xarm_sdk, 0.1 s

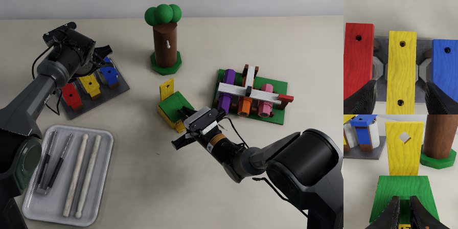R 359 -33 71, 76 56 -34, 59 -80 0, 10. L 460 239 134, 34 21 -92, 53 -85 0, 51. Camera -2 1 856, 41 0 -91, 0 -100 0
right.set_servo_cartesian([359.1, -32.6, 70.6, 179.9, -70.3, 36.5])
right.set_gripper_position(88)
left.set_servo_cartesian([460.1, 239.3, 134.0, 179.8, -23.6, 31.9])
left.set_gripper_position(456)

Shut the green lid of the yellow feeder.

right.set_servo_cartesian([354.1, -34.8, 63.5, 180.1, -74.3, 36.8])
right.set_gripper_position(0)
left.set_servo_cartesian([460.0, 239.4, 133.9, 179.8, -23.6, 31.9])
left.set_gripper_position(464)
